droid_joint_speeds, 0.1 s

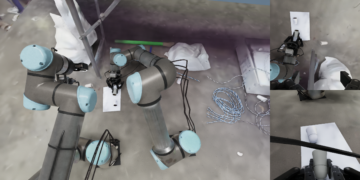R joints 110 -49 80 -85 -70 27, 440 162 26, -63 15 -76, 23 97 0, 30. L joints 72 -127 111 -103 -81 -14, 374 304 428, 50 1 -87, 1 100 1, 88. Camera -86 40 1007, 47 -3 -88, -11 -99 -2

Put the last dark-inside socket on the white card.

[0.00, 0.01, 0.00, -0.01, 0.01, 0.01, 0.92, 0.00, 0.00, 0.00, 0.00, 0.00, 0.00, 0.00]
